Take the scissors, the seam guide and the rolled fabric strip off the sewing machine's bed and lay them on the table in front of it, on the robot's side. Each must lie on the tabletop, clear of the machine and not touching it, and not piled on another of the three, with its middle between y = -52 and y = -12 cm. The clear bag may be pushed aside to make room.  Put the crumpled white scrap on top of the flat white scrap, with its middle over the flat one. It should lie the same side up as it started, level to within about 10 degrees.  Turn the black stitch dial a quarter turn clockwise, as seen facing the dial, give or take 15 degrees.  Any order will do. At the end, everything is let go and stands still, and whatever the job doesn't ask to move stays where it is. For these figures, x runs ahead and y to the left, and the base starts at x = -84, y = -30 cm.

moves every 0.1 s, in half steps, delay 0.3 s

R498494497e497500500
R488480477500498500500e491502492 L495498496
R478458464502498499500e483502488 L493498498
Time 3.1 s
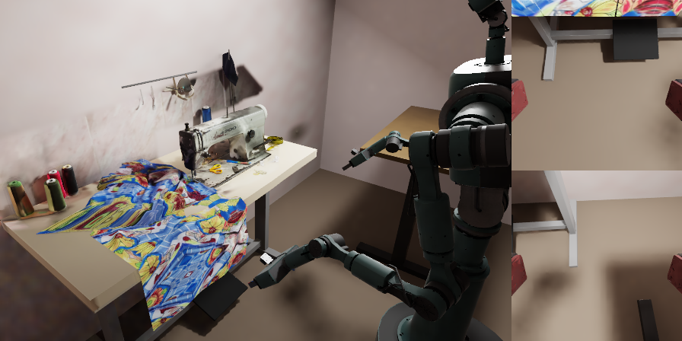C527 R614689640447573543563500577086e714642569 L505703460446575539559501580086e601643385 E500541

R471438451502498496500e475500483 L497498500
R471420444503498498500e468500481
R476406441504500499500e467500475 L496498498
R486398438503504500500e464498475
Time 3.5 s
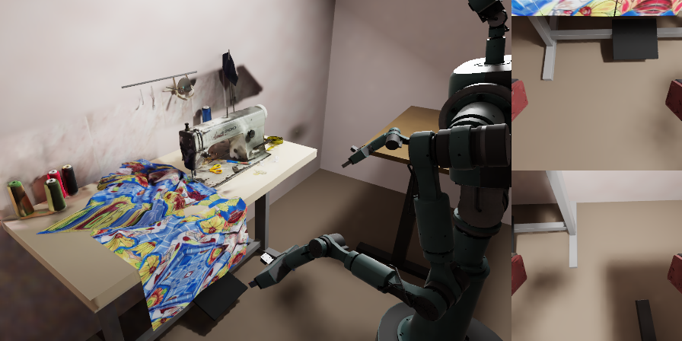C527 R611680636448573545563497577086e711642568 L505703460446575539559501580086e601643385 E500541

R497392435501506502500e463498473
R508394437501506502500e463496473
R519402438500508503500e464494472
R525412444496510505500e468494474
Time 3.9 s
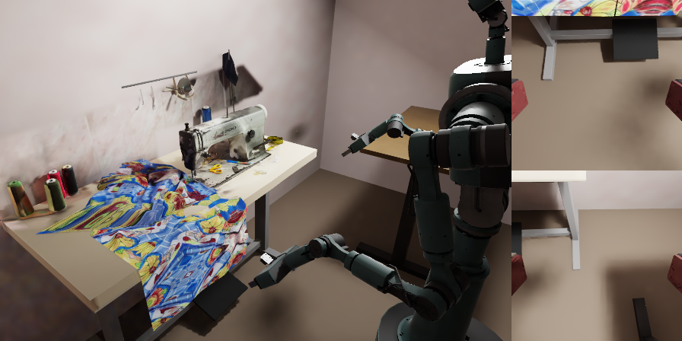C527 R608658624450571549565494575086e704642564 L505703460446575539560502580086e601643385 E500541

R529426449495510506500e470494477
R529444456495508506500e477494480
R525462467495504504500e482496483
R513480478e489496488
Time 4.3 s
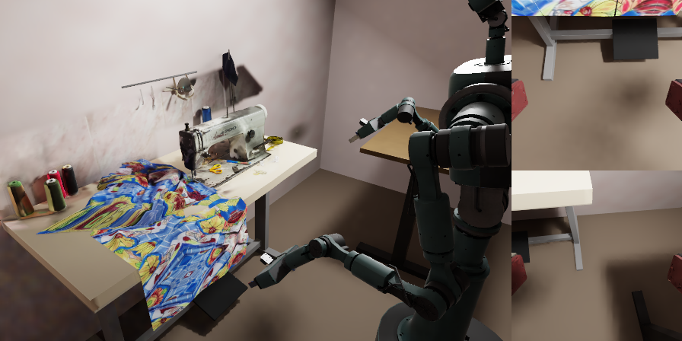C527 R614638614452570553571496570086e697641560 L505703460446575539560502580086e601643385 E500541

R503494488e495498494
R500502490
R500502493
R500502493
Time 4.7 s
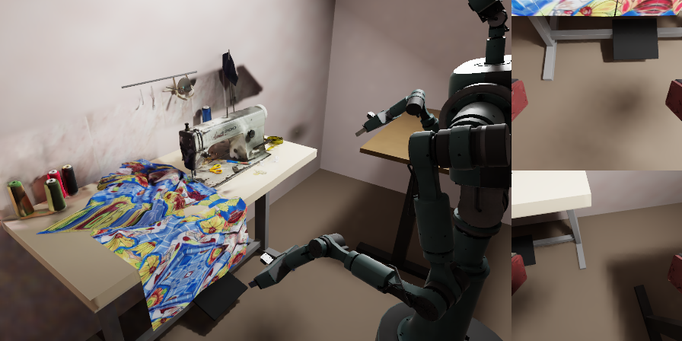C527 R617632610452570553573499568086e694640558 L505703460446575539560502580086e601643385 E500541

R498504491
R498502491
R499502496
hold
B505501505
B510501510
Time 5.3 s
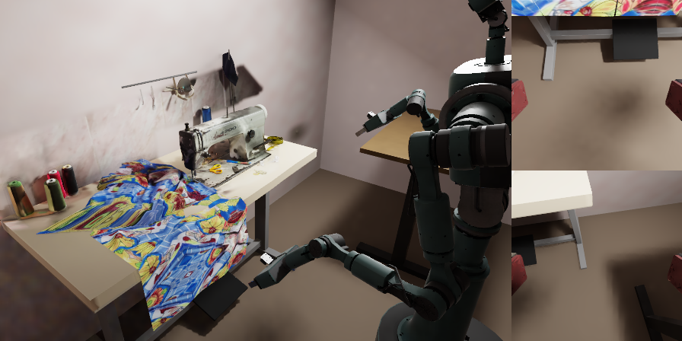C527 R617632609452570552573499568086e693640558 L505703460446575539560502580086e600643385 E500541

B515501515
B518502517
B518502519
B518503520
B518503520
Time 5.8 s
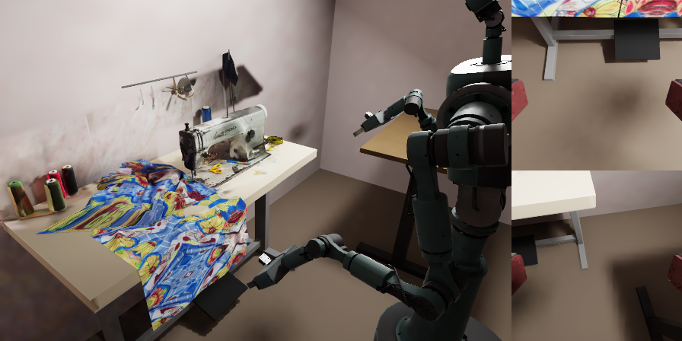C527 R612632610451570552572499569086e690640559 L503703458445575538558502581086e600643385 E500541

B518502520
B519502520
B519502520
B519502520
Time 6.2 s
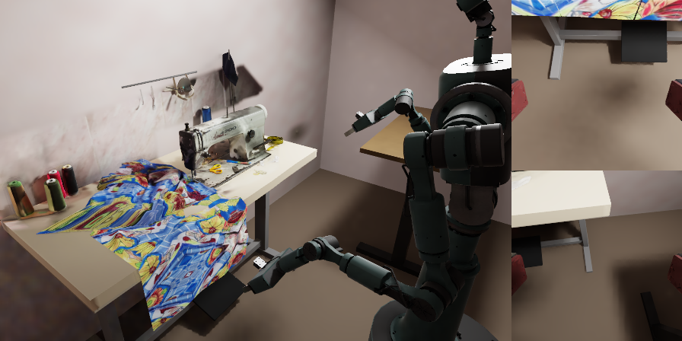C527 R602632609449570550569499572086e681640562 L499703454444575535555502584086e598643384 E500541

B519502520
B518502520
B518503520
B518503520
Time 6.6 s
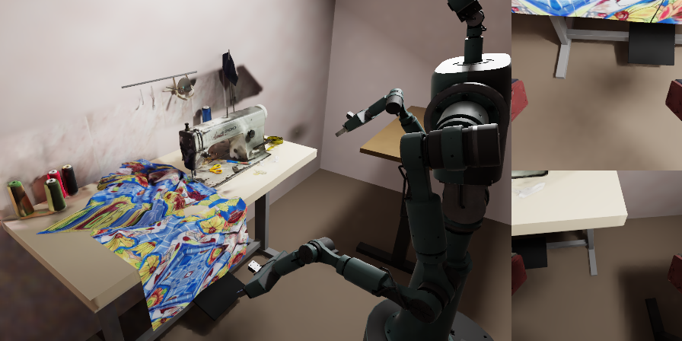C527 R592632609447570547566499575086e673640564 L495703449442575533551502586086e597643384 E500541

B519503520
B519502520
B519502520
B519502520
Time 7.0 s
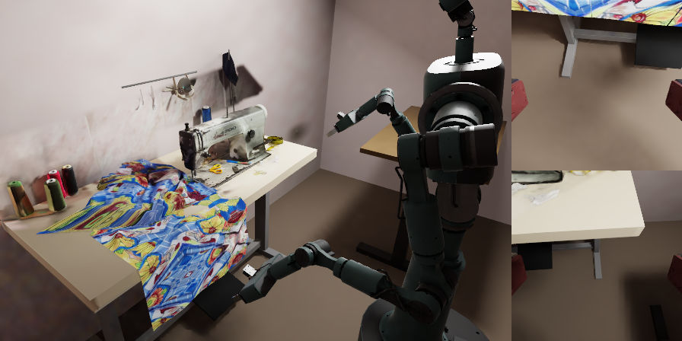C527 R582632608445570545563499578086e665640567 L491703445441575531548502588086e596643383 E500541

B518502520
B518502520
B518502519
B519502520
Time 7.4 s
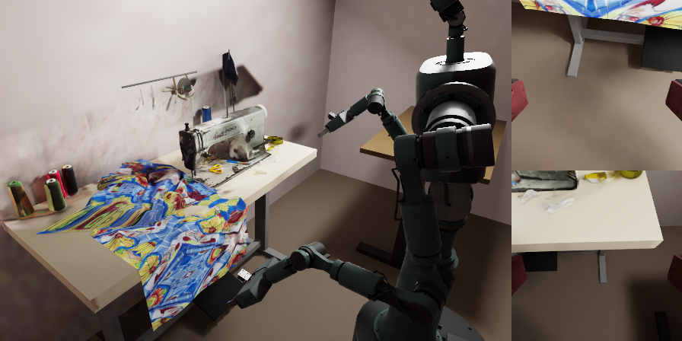C527 R571632606444570543560499580086e656640568 L487703440440575529544502590086e594643383 E500541

B519502520
B519502520
B519502520
B518502520
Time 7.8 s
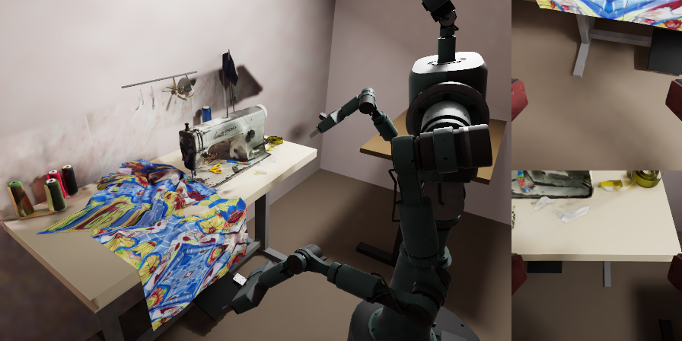C527 R561632605442570541557499582086e647640570 L484703435439575526541502591086e593643382 E500541

B518502520
B518503520
B519503520
B519502519
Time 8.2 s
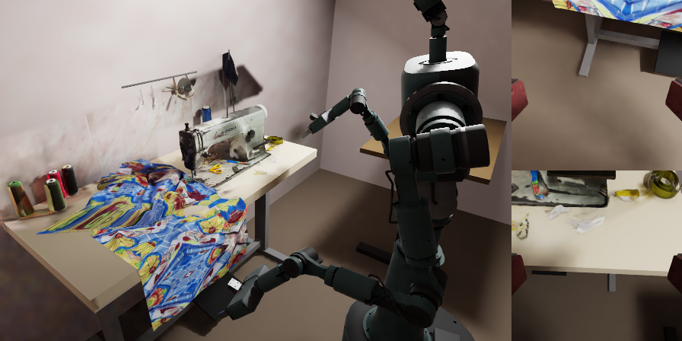C527 R551632603440570539554499584086e639640571 L481703430438575524537502593086e592643381 E500541

B519502519
B519502520
B519502520
B518502520
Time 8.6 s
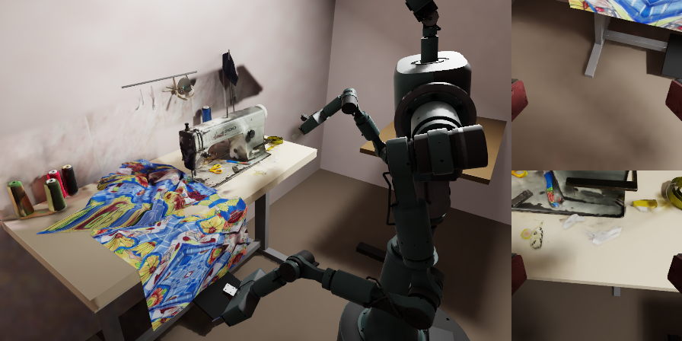C527 R542632600439570536550499587086e630640572 L478703424437575521534502594086e591643380 E500541

B518502520
B518502520
B519502520
B514502514
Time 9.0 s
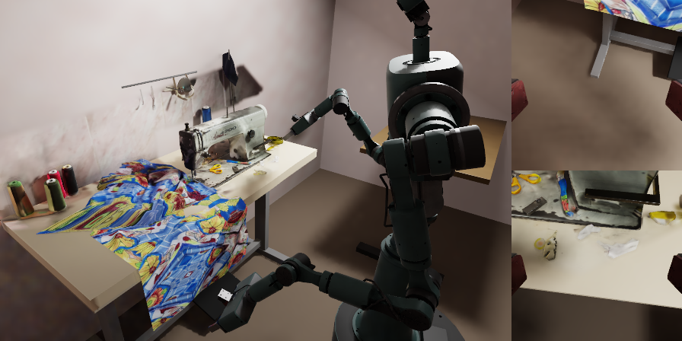C527 R532632597438570534547499588086e621640573 L475703419436575519530502595086e590643379 E500541

B509501509
hold
hold
hold
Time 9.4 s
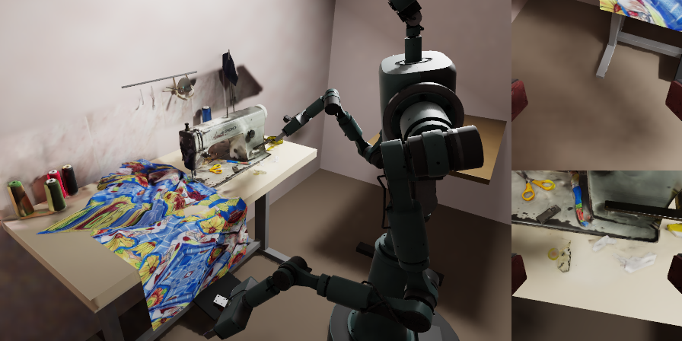C527 R524632594436570532544499590086e615640573 L473703414436575517527502596086e589643379 E500541

hold
R494500493e496498499
R477502477498498501500e484496502
R454508454496494499500e473492507
R438514434496492499500e460488513
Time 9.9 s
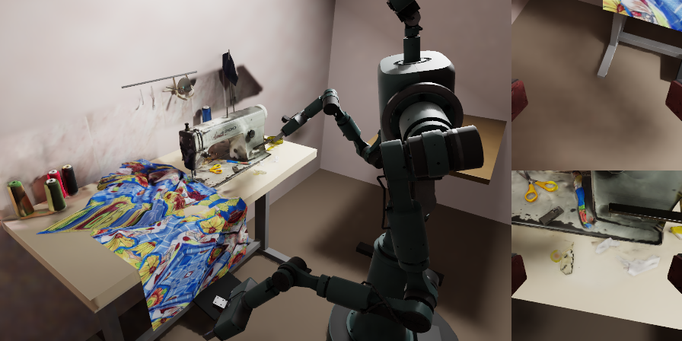C527 R523632593436571531543499590086e612640573 L473703414436575516526502596086e589643379 E500541

R429522422495492497500e452482515
R423532415495492495500e442476516
R423540417496496493500e437472519
R428550428497500490500e433466520
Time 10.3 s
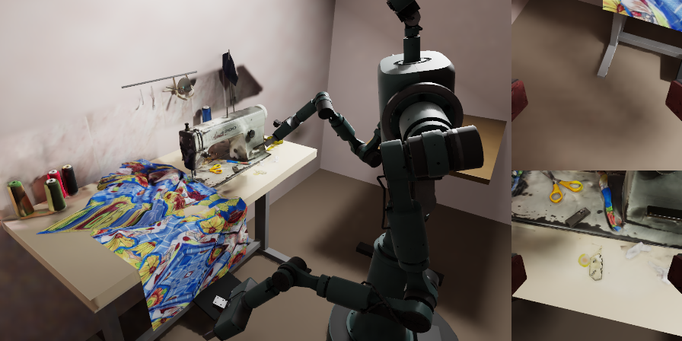C527 R510636579436572525539503592086e605637575 L473703414436575516526502596086e589643379 E500541

R434556448497506490500e433460521
R442560470499514490500e433456520
R448562498501522489500e434450518
R453556523504528491500e438448515
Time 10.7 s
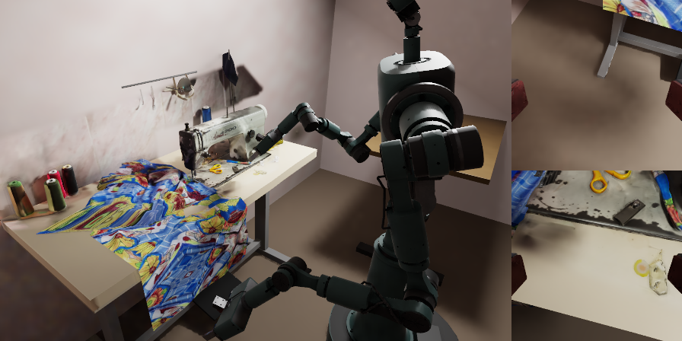C527 R494647564441577523540504592086e591629579 L473703414436575516526502596086e589643379 E500541

R457546547504532493500e444448515
R462534564503534497500e452450513
R467520575504536501500e460454513
R471510576503534503500e465458510
